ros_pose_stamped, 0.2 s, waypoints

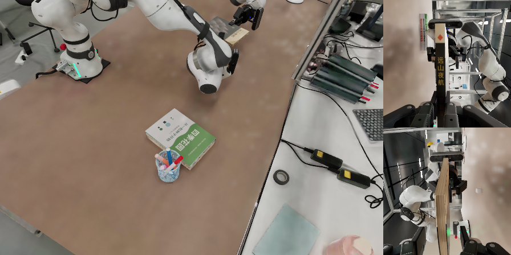R 567 -166 184, -24 97 1, 0 1 -100, 55. L 562 -17 180, -17 -99 1, 1 0 100, 13. Camera 858 -1155 848, -21 54 -81, 89 45 7
right_pose: {position: {x: 0.5675, y: -0.1659, z: 0.1842}, orientation: {x: -0.699, y: -0.084, z: 0.084, w: 0.706}}
right_gripper: {position: 0.0548}
left_pose: {position: {x: 0.5615, y: -0.0168, z: 0.1800}, orientation: {x: 0.703, y: -0.057, z: -0.061, w: 0.707}}
left_gripper: {position: 0.0130}

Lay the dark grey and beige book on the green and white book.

right_pose: {position: {x: 0.5650, y: -0.1480, z: 0.1824}, orientation: {x: -0.711, y: -0.076, z: 0.086, w: 0.694}}
right_gripper: {position: 0.0543}
left_pose: {position: {x: 0.5615, y: -0.0168, z: 0.1800}, orientation: {x: 0.704, y: -0.059, z: -0.061, w: 0.705}}
left_gripper: {position: 0.0004}
